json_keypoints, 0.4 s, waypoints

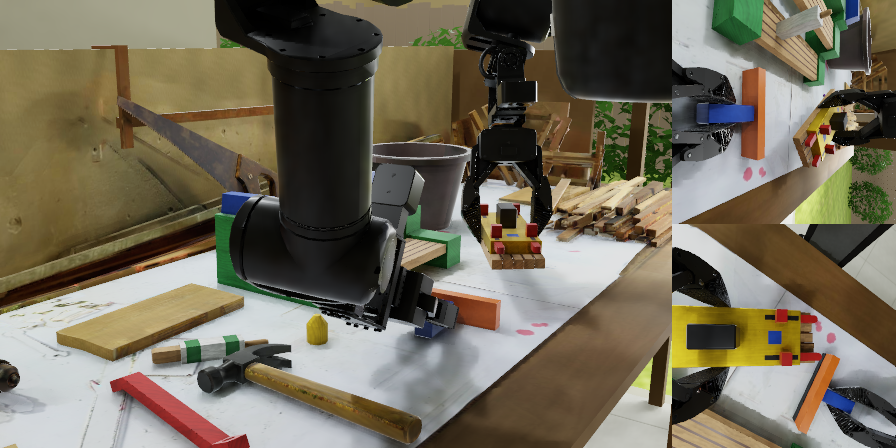R 184 -65 68, -15 22 -96, 86 52 -1, 70. L 184 150 17, 7 -88 -47, -100 -8 -1, 24. Camera -233 945 351, 56 -79 -23, -81 -58 0
{"right": {"points": [201.7, -91.3, 184.0, 145.4, -87.9, 68.8, 222.5, -41.2, 67.8]}, "left": {"points": [175.4, 256.2, 73.4, 162.3, 148.7, 17.2, 206.2, 152.1, 17.7]}}

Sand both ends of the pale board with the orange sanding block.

{"right": {"points": [212.6, -94.3, 187.4, 164.5, -101.8, 71.6, 213.7, -45.7, 71.5]}, "left": {"points": [173.8, 256.6, 74.0, 167.9, 149.5, 18.3, 196.1, 151.5, 18.6]}}
